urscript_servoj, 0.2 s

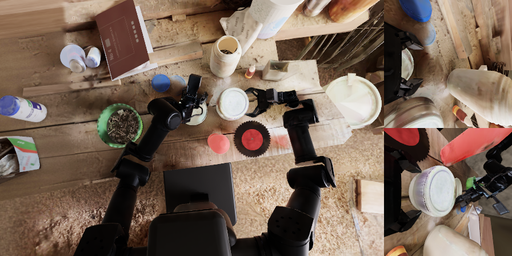R joints -21 -40 22 -57 -15 -18 82, 440 -277 27, 5 86 -50, 100 -5 0, 96. L joints -34 3 -39 -83 55 65 39, 525 -57 40, 56 -25 -79, -40 -92 1, 80. Camera 287 -45 940, 7 3 -100, -10 -99 -4
servoj([-0.3631, -0.6931, 0.3926, -0.9978, -0.2656, -0.3206, 1.4363]) # right
rq_move(24) # right
servoj([-0.5971, 0.0448, -0.6728, -1.4409, 0.9573, 1.1361, 0.6852]) # left
rq_move(63) # left

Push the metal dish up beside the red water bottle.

rq_move(23) # right
servoj([-0.6365, 0.0529, -0.7285, -1.3662, 0.9979, 1.0794, 0.6771]) # left
rq_move(64) # left
